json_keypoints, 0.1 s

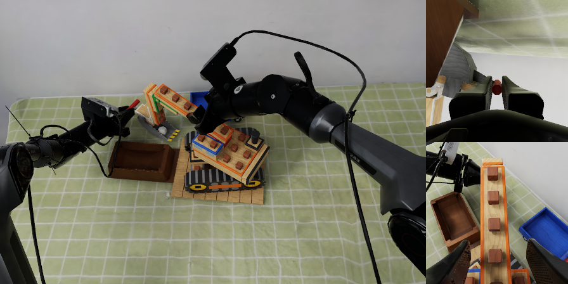R 422 54 203, 42 63 -65, 83 -56 -1, 54. L 538 271 53, 77 -55 -33, 54 83 -14, 12. Camera 13 -3 711, 54 5 -84, 1 -100 -5
{"right": {"points": [372.1, -22.4, 281.4, 391.3, 74.4, 203.5, 453.1, 33.0, 202.9]}, "left": {"points": [445.5, 336.3, 93.1, 546.1, 283.7, 51.1, 529.1, 257.3, 55.4]}}

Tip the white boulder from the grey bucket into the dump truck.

{"right": {"points": [371.4, -21.4, 282.6, 391.6, 75.3, 205.0, 453.4, 33.9, 205.1]}, "left": {"points": [445.7, 336.3, 93.3, 544.9, 281.6, 51.6, 530.6, 259.4, 55.3]}}
